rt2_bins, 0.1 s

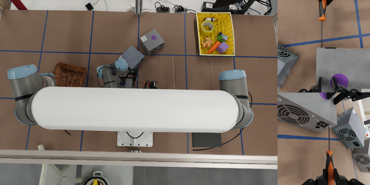R 317 -109 72, 68 17 -71, 73 -11 67, 23. L 344 92 99, 0 0 -100, -99 16 0, 27. Camera -147 -9 1627, 25 -1 -97, 1 -100 1

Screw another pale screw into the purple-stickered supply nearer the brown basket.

0 129 131 128 128 130 128 254 128 128 128 128 128 128 177
